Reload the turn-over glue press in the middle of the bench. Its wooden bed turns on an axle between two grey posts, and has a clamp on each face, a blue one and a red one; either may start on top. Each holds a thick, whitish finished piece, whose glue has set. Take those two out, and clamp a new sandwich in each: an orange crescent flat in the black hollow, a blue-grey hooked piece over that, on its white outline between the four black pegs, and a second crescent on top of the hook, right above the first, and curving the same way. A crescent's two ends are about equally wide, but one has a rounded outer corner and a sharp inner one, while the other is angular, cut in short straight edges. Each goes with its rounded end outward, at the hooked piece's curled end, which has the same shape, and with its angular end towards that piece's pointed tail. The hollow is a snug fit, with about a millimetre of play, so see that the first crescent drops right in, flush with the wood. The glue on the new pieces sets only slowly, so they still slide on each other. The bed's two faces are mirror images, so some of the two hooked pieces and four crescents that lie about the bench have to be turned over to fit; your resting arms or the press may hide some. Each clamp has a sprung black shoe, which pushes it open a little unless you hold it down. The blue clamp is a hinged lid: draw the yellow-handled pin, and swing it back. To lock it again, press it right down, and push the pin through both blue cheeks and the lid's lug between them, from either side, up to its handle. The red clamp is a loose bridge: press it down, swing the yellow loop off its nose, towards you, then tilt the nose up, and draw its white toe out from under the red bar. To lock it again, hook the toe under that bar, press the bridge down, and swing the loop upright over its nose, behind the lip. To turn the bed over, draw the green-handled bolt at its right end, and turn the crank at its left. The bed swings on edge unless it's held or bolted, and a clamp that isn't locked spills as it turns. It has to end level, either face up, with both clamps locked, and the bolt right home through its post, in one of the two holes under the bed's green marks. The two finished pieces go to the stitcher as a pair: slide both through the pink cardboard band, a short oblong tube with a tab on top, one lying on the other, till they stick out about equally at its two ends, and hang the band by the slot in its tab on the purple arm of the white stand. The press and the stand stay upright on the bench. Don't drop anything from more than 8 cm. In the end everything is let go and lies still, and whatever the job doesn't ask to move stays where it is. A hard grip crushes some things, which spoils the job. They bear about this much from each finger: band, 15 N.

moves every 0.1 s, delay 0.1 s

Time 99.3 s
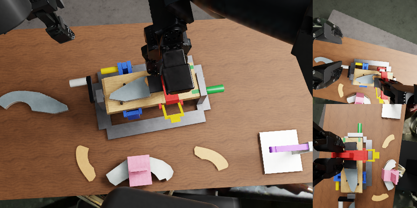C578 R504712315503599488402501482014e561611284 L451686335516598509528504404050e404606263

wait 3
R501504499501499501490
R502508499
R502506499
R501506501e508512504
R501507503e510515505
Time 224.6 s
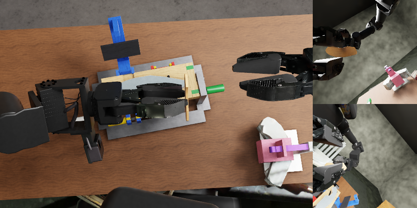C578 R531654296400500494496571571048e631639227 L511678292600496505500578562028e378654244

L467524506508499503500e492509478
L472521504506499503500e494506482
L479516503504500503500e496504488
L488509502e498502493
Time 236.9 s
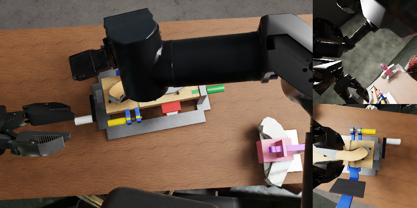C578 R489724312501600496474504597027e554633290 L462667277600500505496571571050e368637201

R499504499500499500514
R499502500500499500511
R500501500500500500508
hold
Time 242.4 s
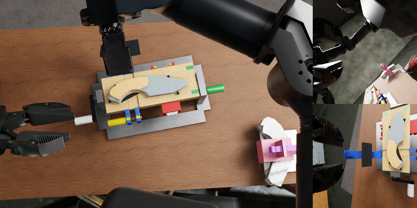C578 R474702344495595529402500482049e551636290 L462667277600500505496571571050e368637201

hold
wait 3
R500509503
R500518506
R501521505
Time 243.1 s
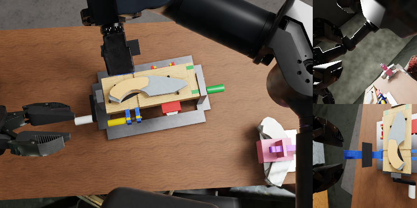C578 R474704345494595529402500482049e551636290 L462667277600500505496571571050e368637201

R500518504
R500511503
R500507501
R500504500500500499474
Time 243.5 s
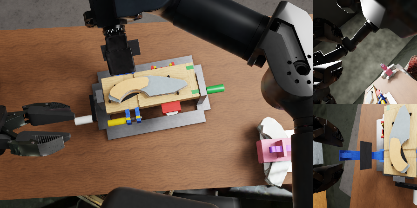C578 R474710347495595529402500482049e549639290 L462667277600500505496571571050e368637201

R500502499500500499474
R500501500500500500480
R500501500500500500492
R500501500500500500494
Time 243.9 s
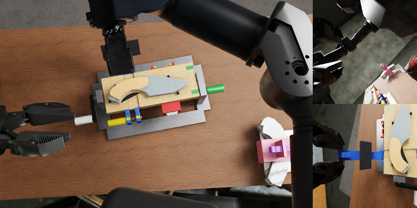C578 R474711347495596529402500482030e549639290 L462667277600500505496571571050e368637201

R500500500500500500494
R500500500500500500494
R503489485500500500504
R505477471
R506477464
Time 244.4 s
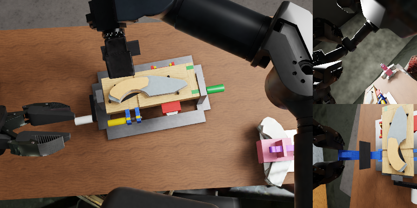C578 R475708343495595529401500483030e552639290 L462667277600500505496571571050e368637201

R506483465
R505489471
R505492470502499500500
R506493466
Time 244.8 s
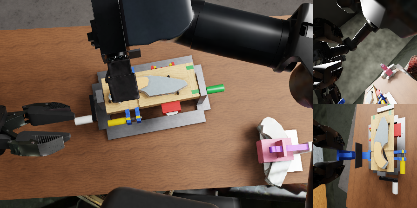C578 R477701331495595530401500483030e561637290 L462667277600500505496571571050e368637201

R505495469501499500500
R505501469501499500500
R506504465502499500500
R506505468e510493498
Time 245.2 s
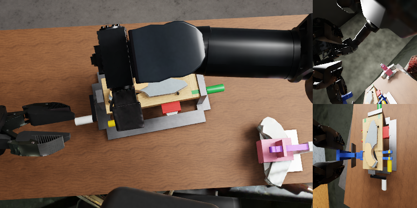C578 R479700319494594534401500483030e568637289 L462667277600500505496571571050e368637201

R506509468501499500500e508492498
R506511468503499500500
R505512470
R505517472500499500500
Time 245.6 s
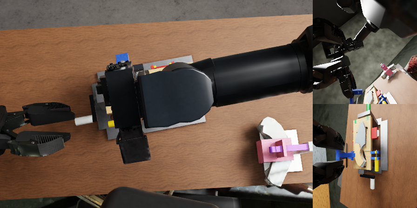C578 R481703307494593536402500483030e571637289 L462667277600500505496571571050e368637201

R505522471501500500500e500503500
R505521473e497499501
R504518480
R503519484
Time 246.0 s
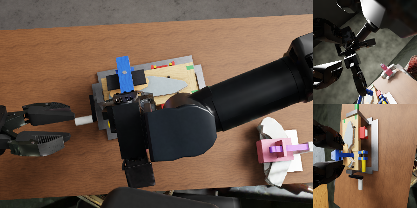C578 R483710297493592538401500483030e571639289 L462667277600500505496571571050e368637201

R503520484
R503518486
R502510492500499500514e496498501
R501505496500499500510e497495501
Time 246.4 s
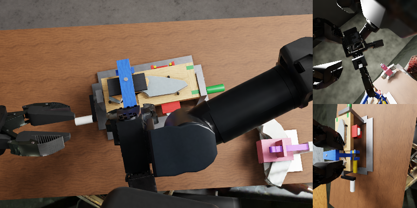C578 R484717292493592538402500482031e570642289 L462667277600500505496571571050e368637201

R500500500501500499507
hold
hold
hold
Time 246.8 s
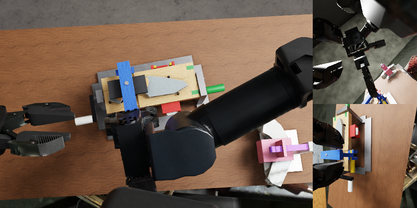C578 R484718291493592538402500482039e569641289 L462667277600500505496571571050e368637201

hold
R500493503496500499500
R500487505492500499500
R496481511492501500500
R496482510492500499500
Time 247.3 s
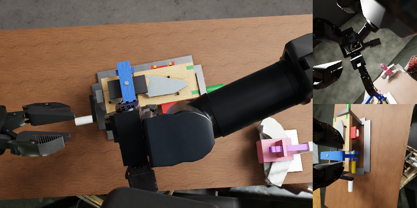C578 R485715292496595530402501482039e570639289 L462667277600500505496571571050e368637201

R497488508496500500487
R498494505499501501487
R499499500499500501477e500493500
R499499500500500501483e499492500
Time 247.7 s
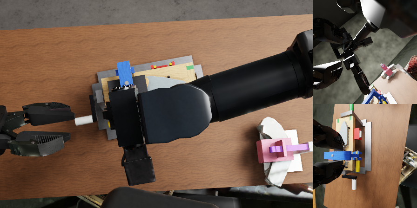C578 R484711294496597525402501482027e571637289 L462667277600500505496571571050e368637201

R501499501501500500476
R500500499500500500482
R500502500500500500490
R500504500
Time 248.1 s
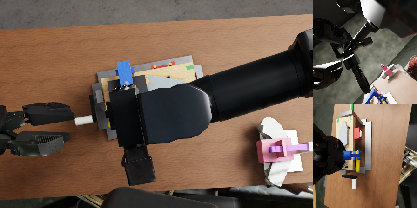C578 R484711294496597525402500482000e571635289 L462667277600500505496571571050e368637201

R500506500
R500507500
R499504500
hold
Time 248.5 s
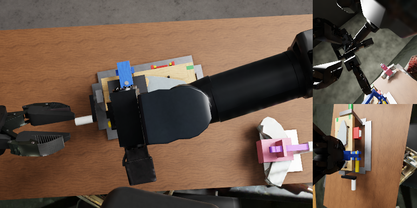C578 R484713294496597525402500482000e571636289 L462667277600500505496571571050e368637201

hold
hold
L500500501500499500500e500500499
L501500505499497499500e500501498
L502500510498493498500e500502496
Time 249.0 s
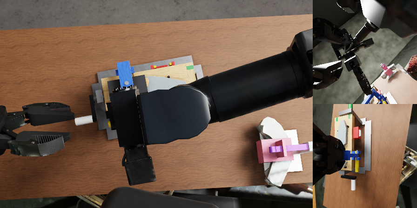C578 R484713294496597525402500482000e571636289 L462667277600500506496571570050e368637200

L502501514496490497500e501503493
L501502517495487496500e501504491
L500503521493484495500e501506490
L498505524491482494500e502507488
